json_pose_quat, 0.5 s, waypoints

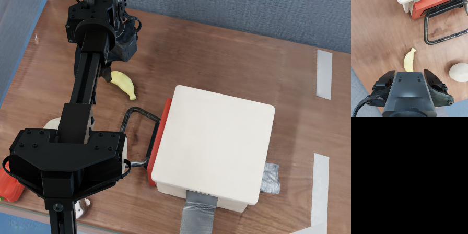R 417 104 83, -1 0 -100, -95 30 1, 51. Camera 73 -95 775, 37 11 -92, 28 -96 0
{"arm": {"position": [0.417, 0.104, 0.083], "rotation": [0.004, 0.590, -0.807, -0.005], "gripper": 0.051}}

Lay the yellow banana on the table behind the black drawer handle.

{"done": true}
